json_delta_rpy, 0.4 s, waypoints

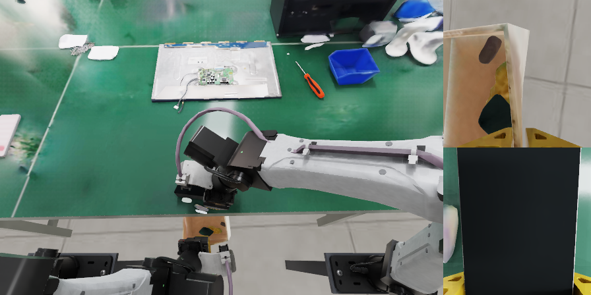R 184 17 31, 6 30 -95, 99 -13 2, 48. L 62 40 -67, 49 -33 -81, -87 -14 -47, 4. Camera 28 -9 563, 46 1 -89, 0 -100 -1

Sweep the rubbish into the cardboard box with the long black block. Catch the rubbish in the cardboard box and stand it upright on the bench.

{"right": {"position": {"x": -26.5, "y": 5.7, "z": -4.8}, "rotation": {"roll": -0.7, "pitch": -2.1, "yaw": 7.3}, "grip": 0.04}, "left": {"position": {"x": -0.8, "y": 26.0, "z": 0.0}, "rotation": {"roll": -0.1, "pitch": -0.1, "yaw": -0.2}, "grip": 0.00}}
